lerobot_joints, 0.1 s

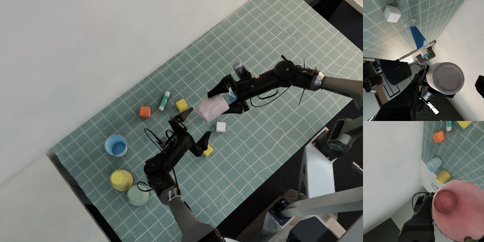R joints 19 88 -58 82 41 20, 339 -29 229, 36 83 -43, -66 -10 -75, 72. L joints -7 92 -58 -81 62 -36, 331 61 225, 23 -91 -35, 88 4 48, 89. Camera 150 282 1161, 22 -19 -96, -65 -76 0
{"right_j1.pos": 19.1, "right_j2.pos": 87.9, "right_j3.pos": -57.5, "right_j4.pos": 81.7, "right_j5.pos": 41.1, "right_j6.pos": 20.3, "right_grip.pos": 72, "left_j1.pos": -6.8, "left_j2.pos": 92.2, "left_j3.pos": -57.9, "left_j4.pos": -80.7, "left_j5.pos": 62.0, "left_j6.pos": -35.5, "left_grip.pos": 89}

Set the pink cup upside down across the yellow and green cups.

{"right_j1.pos": 19.1, "right_j2.pos": 87.9, "right_j3.pos": -57.5, "right_j4.pos": 81.7, "right_j5.pos": 41.1, "right_j6.pos": 20.3, "right_grip.pos": 32, "left_j1.pos": -13.2, "left_j2.pos": 93.7, "left_j3.pos": -60.2, "left_j4.pos": -83.3, "left_j5.pos": 56.6, "left_j6.pos": -36.9, "left_grip.pos": 90}
